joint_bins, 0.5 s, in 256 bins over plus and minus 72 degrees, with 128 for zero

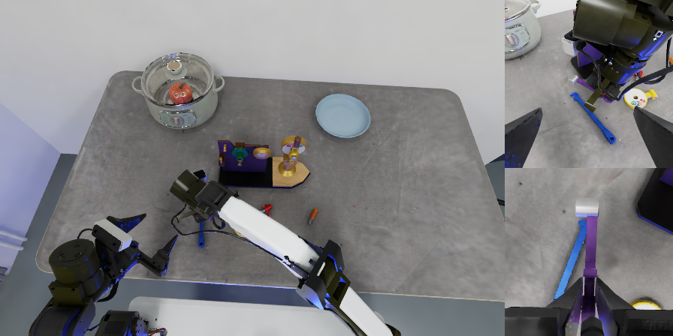R joints 59 141 136 -68 9 30, 311 149 75, 25 16 -96, 45 -89 -3, 11. L joints 0 29 38 -42 24 16, 215 232 212, 76 -40 -52, -47 -88 -1, 88. Camera 67 23 820, 46 1 -89, 5 -100 1

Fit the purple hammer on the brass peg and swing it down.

128 128 129 128 128 128 0 128 128 128 128 128 128 255
